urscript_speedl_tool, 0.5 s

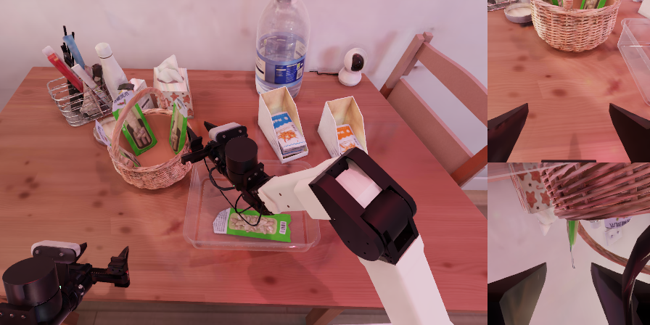R -107 543 500, -59 3 80, -78 -26 -57, 46. L -278 604 229, 12 57 82, 99 -6 -11, 88. Camera 696, 0 80 59, 100 0 0

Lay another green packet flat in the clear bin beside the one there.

speedl(in_tool([-0.005, 0.002, 0.105, 0.02, 0.00, 0.00]), a=5) # right
rq_move(147) # right
speedl(in_tool([0.000, 0.000, 0.000, 0.00, 0.00, 0.00]), a=5) # left
rq_move(0) # left
